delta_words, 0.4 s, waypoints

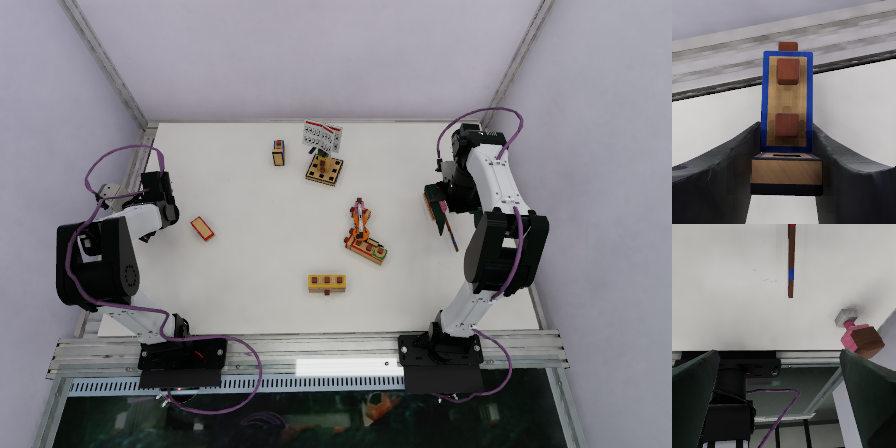R 316 784 433, 9 99 -4, 98 -8 17, 87. L -523 869 468, -85 50 17, 20 1 98, 31. Camera 928, 2 88 48, 100 -2 0

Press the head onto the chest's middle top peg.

R right 122 down 22 near 96 tipnear 11 cw 12 tipleft 6 open 1 L close 31
